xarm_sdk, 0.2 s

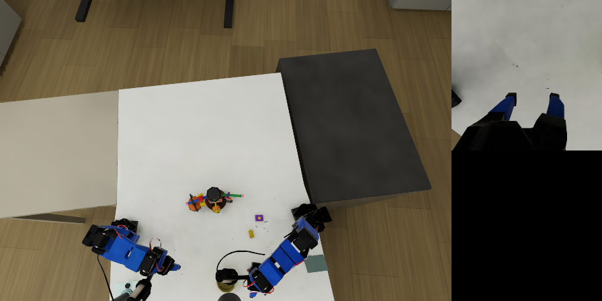R -151 -108 59, -2 3 -100, 98 -21 -3, 61. L -85 148 93, -2 -3 -100, -57 -82 4, 45. Camera -25 -43 894, 33 -1 -94, -8 -100 -1
right.set_servo_cartesian([-151.3, -107.8, 58.6, -178.4, -1.7, 77.6])
right.set_gripper_position(456)
left.set_servo_cartesian([-84.6, 147.6, 93.0, 177.8, 0.0, -35.1])
left.set_gripper_position(333)

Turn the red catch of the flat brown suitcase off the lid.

right.set_servo_cartesian([-149.6, -102.4, 59.3, -178.5, -1.3, 69.6])
right.set_gripper_position(464)
left.set_servo_cartesian([-84.4, 147.6, 92.7, 177.8, 0.0, -35.0])
left.set_gripper_position(340)
